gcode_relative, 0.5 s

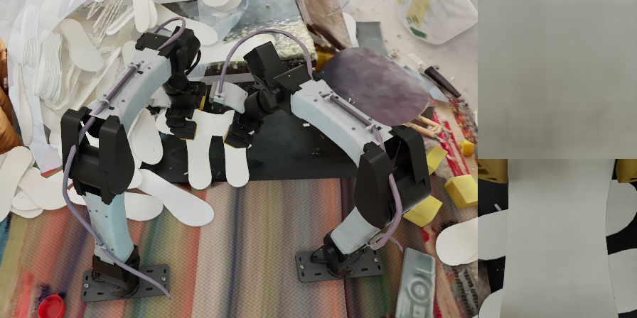R 311 -24 195, 26 55 -79, 96 -27 12, 85. L 345 66 166, 3 -18 -98, 96 -27 8, 75. Camera -202 -1 893, 50 -4 -86, -9 -100 -1

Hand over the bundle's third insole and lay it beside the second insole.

T1 G91 G1 X4.0 Y8.7 Z-12.3 A0.0 B-0.1 C0.0 S84.8
T2 G91 G1 X0.3 Y-0.1 Z0.0 A0.0 B0.0 C0.0 S69.7
